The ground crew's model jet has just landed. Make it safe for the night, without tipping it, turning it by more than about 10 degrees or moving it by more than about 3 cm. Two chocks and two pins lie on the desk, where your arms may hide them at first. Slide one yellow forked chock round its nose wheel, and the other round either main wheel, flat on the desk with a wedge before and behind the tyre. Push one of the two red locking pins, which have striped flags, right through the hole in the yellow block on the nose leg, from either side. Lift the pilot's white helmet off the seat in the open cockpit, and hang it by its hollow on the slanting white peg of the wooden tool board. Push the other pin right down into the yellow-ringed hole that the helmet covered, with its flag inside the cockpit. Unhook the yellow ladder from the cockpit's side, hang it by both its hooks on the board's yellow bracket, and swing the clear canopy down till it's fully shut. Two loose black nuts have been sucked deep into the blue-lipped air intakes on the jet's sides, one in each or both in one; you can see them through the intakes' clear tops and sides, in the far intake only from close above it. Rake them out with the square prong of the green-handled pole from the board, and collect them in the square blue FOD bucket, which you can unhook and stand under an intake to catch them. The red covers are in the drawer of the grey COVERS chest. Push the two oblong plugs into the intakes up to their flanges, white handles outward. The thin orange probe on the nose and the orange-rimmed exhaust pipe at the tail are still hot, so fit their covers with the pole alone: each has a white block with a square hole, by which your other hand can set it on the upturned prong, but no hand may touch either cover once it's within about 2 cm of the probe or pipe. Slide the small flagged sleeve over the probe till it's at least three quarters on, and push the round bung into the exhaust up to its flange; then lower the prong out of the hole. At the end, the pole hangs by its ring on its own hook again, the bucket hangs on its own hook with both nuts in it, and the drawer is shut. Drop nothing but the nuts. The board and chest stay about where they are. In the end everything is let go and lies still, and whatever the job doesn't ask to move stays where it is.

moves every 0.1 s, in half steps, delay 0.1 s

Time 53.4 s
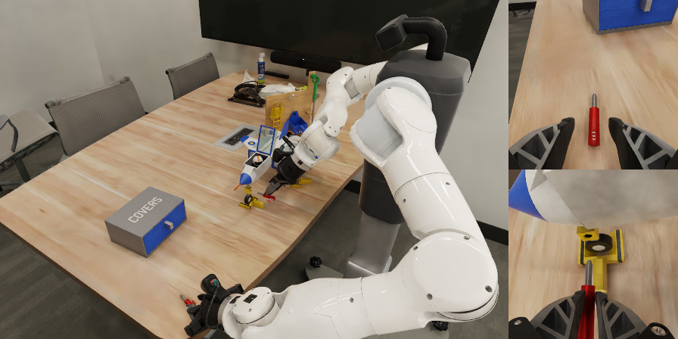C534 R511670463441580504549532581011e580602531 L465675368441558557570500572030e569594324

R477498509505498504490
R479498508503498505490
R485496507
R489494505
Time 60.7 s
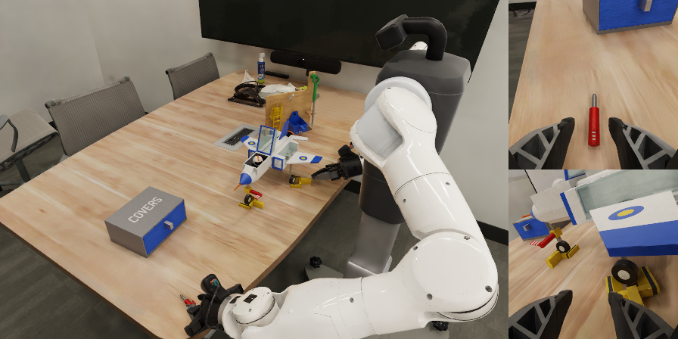C534 R553672490404527494504537593034e642595540 L465675368441558557570500572030e569594324

R516512526522502498500
R513512522520500497500
R508506514512500500500
R503508512513500499500
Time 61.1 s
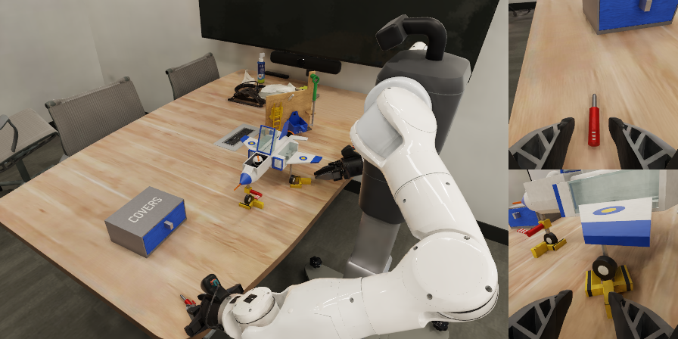C534 R557674496404528499505521598034e643594539 L465675368441558557570500572030e569594324

R500508512518500499500e510504494
R499508510518500499500e510506494
R501508509515500498500
R498506508516500500500
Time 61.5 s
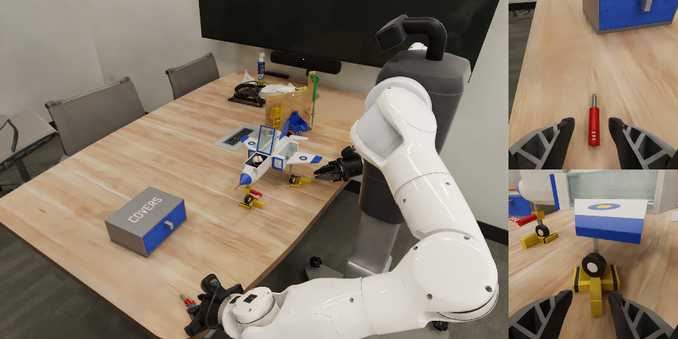C534 R557676498405530502505509599034e645595539 L465675368441558557570500572030e569594324

R496506509518500499500
R499506503511500498500
R499502498
hold
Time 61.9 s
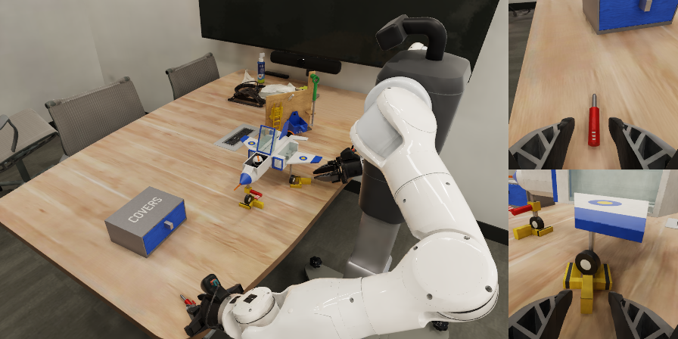C534 R557677500405530505505499600034e644596538 L465675368441558557570500572030e569594324

hold
hold
R487506498
R474512499
R471512502
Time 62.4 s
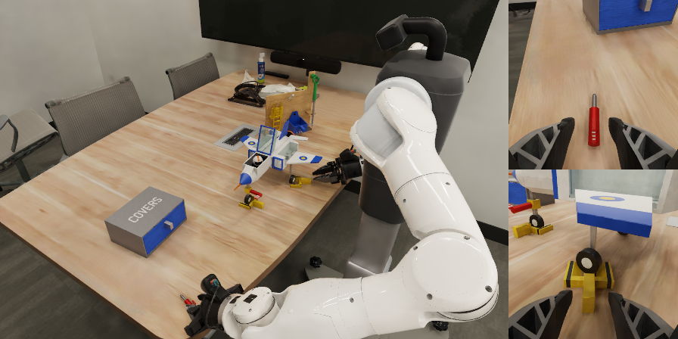C534 R556678500405531505505499600034e644596538 L465675368441558557570500572030e569594324

R473508502
R478508502498498501500
R487504501
R489502502
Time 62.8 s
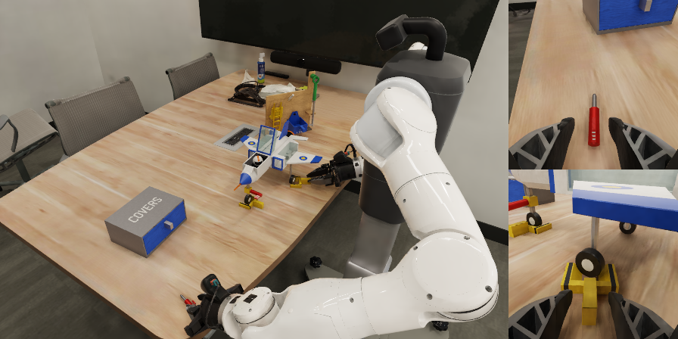C534 R551681500405531504504500600034e641600538 L465675368441558557570500572030e569594324

R486502499
R484504500
R485504502
R487504501
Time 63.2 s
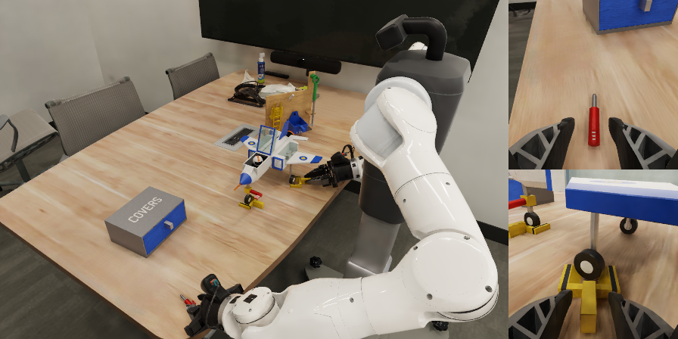C534 R549682500405530504504500600034e640601538 L465675368441558557570500572030e569594324

R491502501501498502466
R496500500500498500466
R497498499500500500481
R497498499500500500490
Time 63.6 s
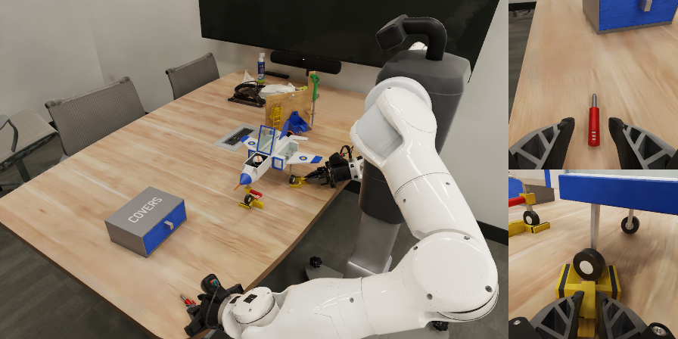C534 R547682500405530503504500600011e639602538 L465675368441558557570500572030e569594324

R499498498500500500489
R499498498500500500489
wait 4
R501500497500508500490
R500500496500516500490
R499498491498522501490
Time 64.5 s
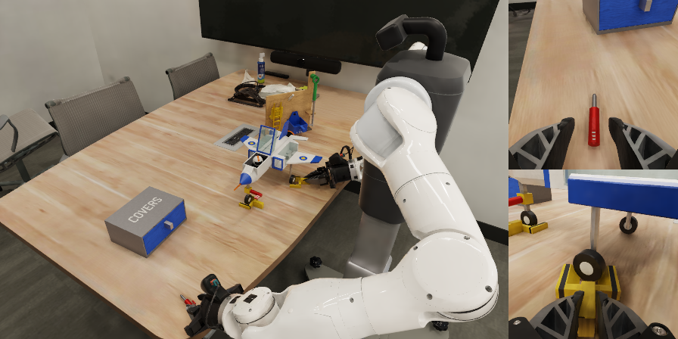C534 R547682500405531507508499600012e639603537 L465675368441558557570500572030e569594324

R498498489499528503490
R495498489499532503490
R493498488498532501490
R490498492498526501490
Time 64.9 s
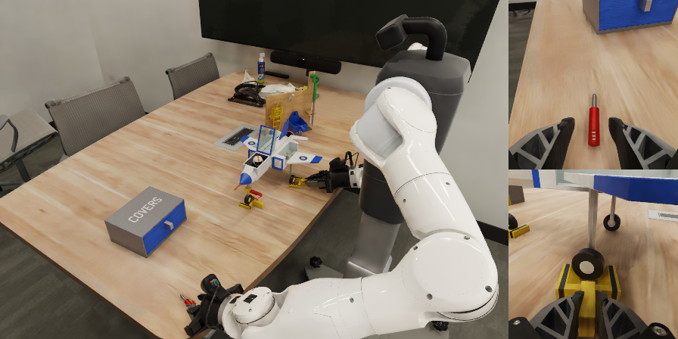C534 R547682497409530527528499596012e637612532 L465675368441558557570500572030e569594324

R490498495498520501490
R488498500500512500490
R486498504500508500490e512514481
R487500506e516512483
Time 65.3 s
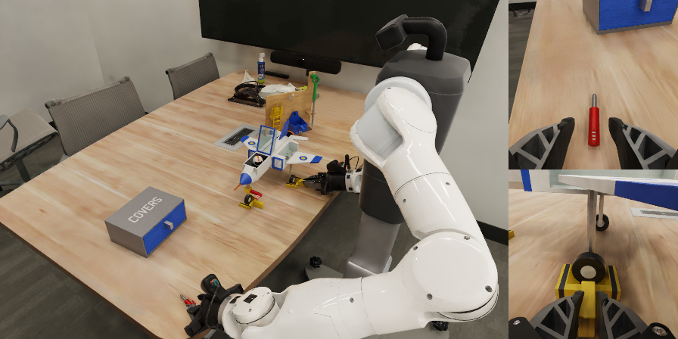C534 R545682497413531538540500592012e635618528 L465675368441558557570500572030e569594324

R495500503501502502522
R498500501501500502522
R500502500500500500516
hold
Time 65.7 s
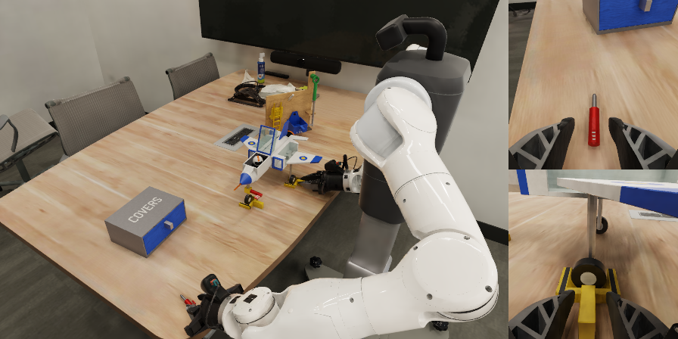C534 R543682497413530539541500591031e637619526 L465675368441558557570500572030e569594324

hold
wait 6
R515484493
R529470487
R532466480496498498509
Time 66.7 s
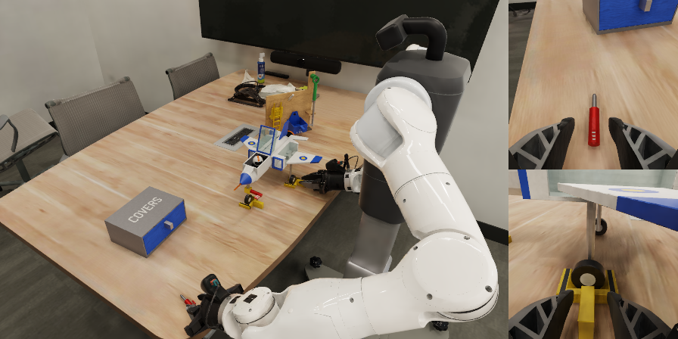C534 R545680496413529539541500591032e638618526 L465675368441558557570500572030e569594324

R529466475493496497509e535476504
R509468469487486494505e532466514
R493474465478478490500
R481466465478474490500
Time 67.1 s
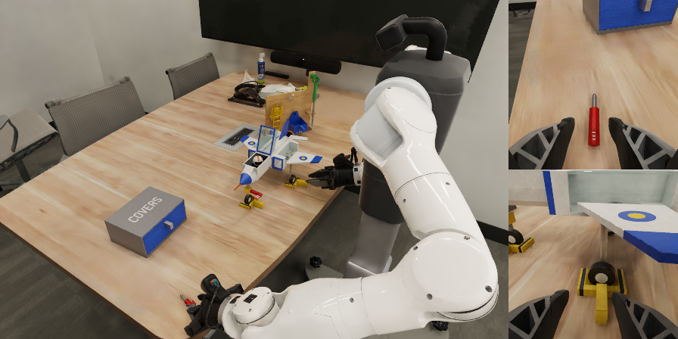C534 R549674490412536530534506594041e643612529 L465675368441558557570500572030e569594324

R476460461478474490500
R471458457478474490500
R466454452480472491500
R461450451483470492500
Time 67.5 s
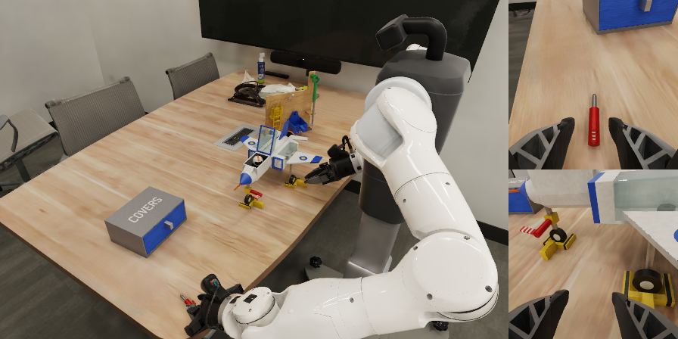C534 R545668480412548504516520597041e643604535 L465675368441558557570500572030e569594324

R455448450483470492500
R448444449487470489500
R440442447489468490500
R427436446492468491500
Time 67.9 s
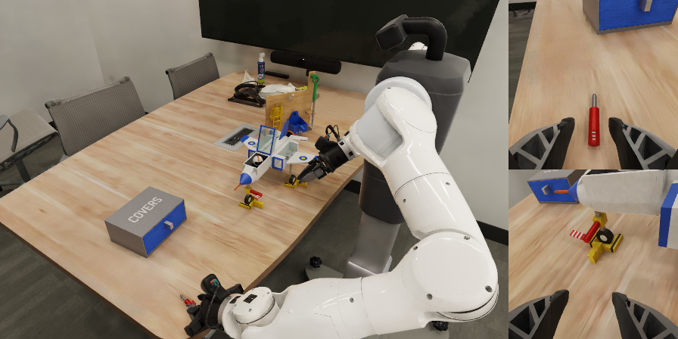C534 R537660469420556478497532595041e637601538 L465675368441558557570500572030e569594324

R419434451495468489500
R410430463500468488500e398542494
R404432476508470486500e377538486
R406438499516478483500
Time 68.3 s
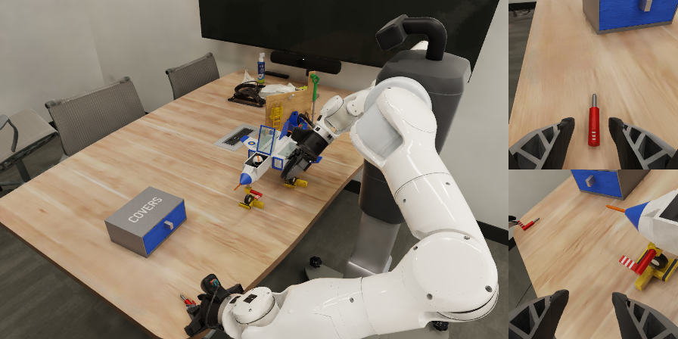C534 R524650458434564459480537591041e623607539 L465675368441558557570500572031e569594324

R410442517521482485500
R428452539527488483500
R444462550531494481500e399420510
R462474556531498481500e418402515
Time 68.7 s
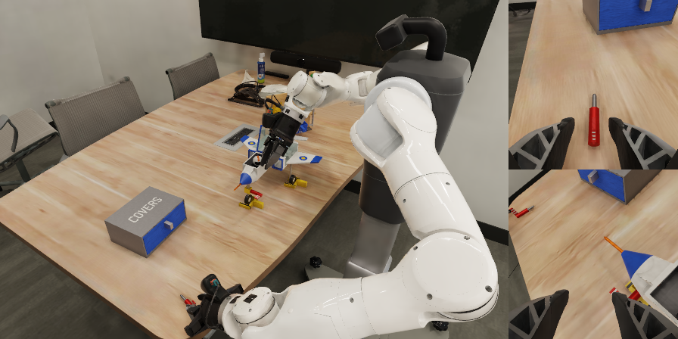C534 R508639461454580462472527592041e594604536 L465675368441558557570500572031e569594324

R474484565535500481500
R485494563535504481500
R489498556531506481500
R493500535519504489500e472426500
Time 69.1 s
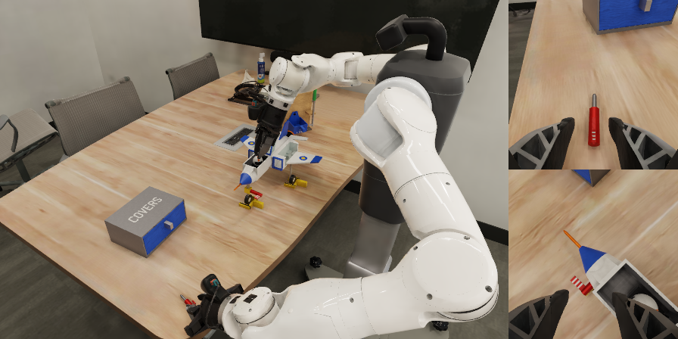C534 R504637471466592480475512596041e581589537 L465675368441558557570500572031e569594324

R495502531520506490500e472422496
R500506538525508487500
R497504530522506489500
R498508524517508490500e472442482
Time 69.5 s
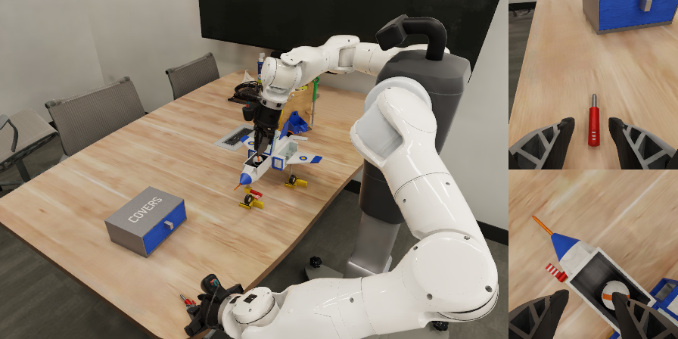C534 R504638478476597496480499598041e574574535 L465675368441558557570500572031e569594324

R500510519517508490500e472438477
R498506524518506491500
R498506520516506492500
R499508517516508492500e475454471
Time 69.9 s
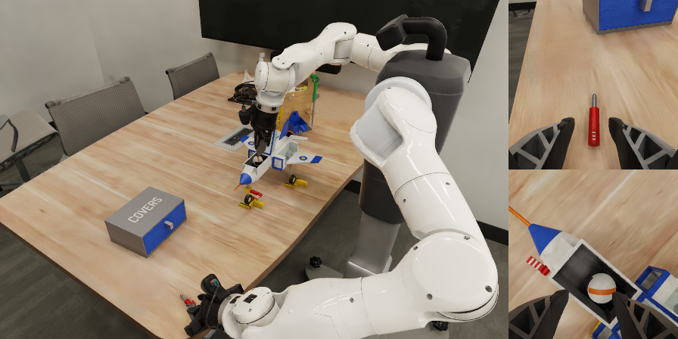C534 R504640481483598508485489598041e568565531 L465675368441558557570500572031e569594324

R499510514515508491500e474446464
R497504518513506494500
R497502511506502499500
R500500507e500486496
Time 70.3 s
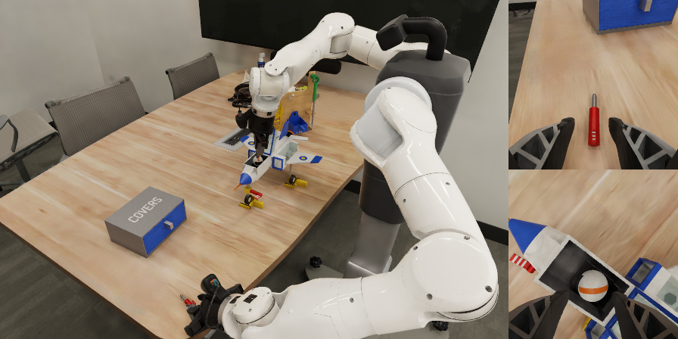C534 R504642483489598517489482598041e564559525 L465675368441558557570500572031e569594324

R499500505e500486496
R497498507
R499498505
hold
